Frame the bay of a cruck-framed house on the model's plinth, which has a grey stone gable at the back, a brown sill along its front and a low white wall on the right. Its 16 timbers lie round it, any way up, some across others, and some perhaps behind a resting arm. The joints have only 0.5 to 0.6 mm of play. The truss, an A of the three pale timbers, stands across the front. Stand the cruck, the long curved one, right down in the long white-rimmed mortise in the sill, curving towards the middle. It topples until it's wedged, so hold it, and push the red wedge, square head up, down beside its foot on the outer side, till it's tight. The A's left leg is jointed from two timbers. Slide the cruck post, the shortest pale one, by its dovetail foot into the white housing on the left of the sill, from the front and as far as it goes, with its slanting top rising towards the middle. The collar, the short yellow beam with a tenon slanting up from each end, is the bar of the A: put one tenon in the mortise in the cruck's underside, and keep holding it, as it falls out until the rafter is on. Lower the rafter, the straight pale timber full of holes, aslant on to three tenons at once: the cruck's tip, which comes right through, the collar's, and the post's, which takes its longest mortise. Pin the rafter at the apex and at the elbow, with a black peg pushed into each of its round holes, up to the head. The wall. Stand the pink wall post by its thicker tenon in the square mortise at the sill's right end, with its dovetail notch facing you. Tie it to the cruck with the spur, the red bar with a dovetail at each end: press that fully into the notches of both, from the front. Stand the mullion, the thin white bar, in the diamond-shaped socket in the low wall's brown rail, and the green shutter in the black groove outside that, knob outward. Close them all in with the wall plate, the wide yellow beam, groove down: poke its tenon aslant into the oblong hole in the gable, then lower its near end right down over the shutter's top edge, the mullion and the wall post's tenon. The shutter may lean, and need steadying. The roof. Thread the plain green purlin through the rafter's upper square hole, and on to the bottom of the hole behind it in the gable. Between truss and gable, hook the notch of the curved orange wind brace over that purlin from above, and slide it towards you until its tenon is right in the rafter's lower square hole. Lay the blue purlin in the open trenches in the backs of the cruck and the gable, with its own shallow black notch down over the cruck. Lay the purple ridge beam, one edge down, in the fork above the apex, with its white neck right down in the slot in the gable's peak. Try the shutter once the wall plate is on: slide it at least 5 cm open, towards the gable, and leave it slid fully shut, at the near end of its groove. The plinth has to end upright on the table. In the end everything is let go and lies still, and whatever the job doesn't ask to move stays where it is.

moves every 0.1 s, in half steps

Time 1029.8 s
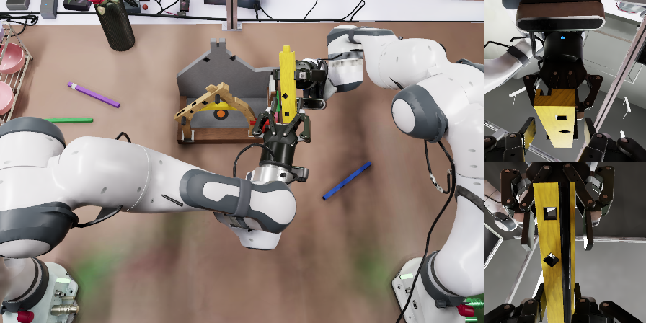C564 R526680398460430441592470474033e602658366 L528691392521479595409530527059e418635309

hold
L497496498
L496494500
L494494501
L494496501
L494496499
L494498499
L494498499
L494498499
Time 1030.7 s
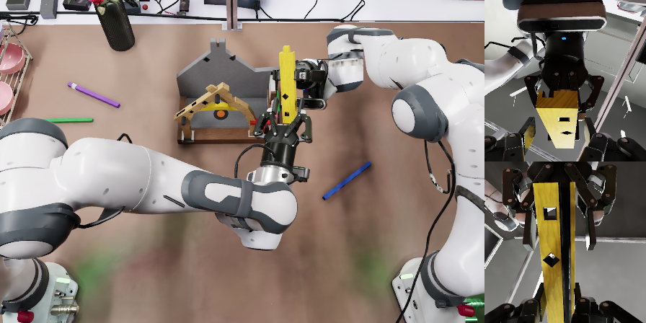C564 R526680398460430441592470474033e602658366 L528691392521479595409530527059e419635309

L495498497498498499460
L497498498498498499460
L497500498498498499460
L497500498498498499460
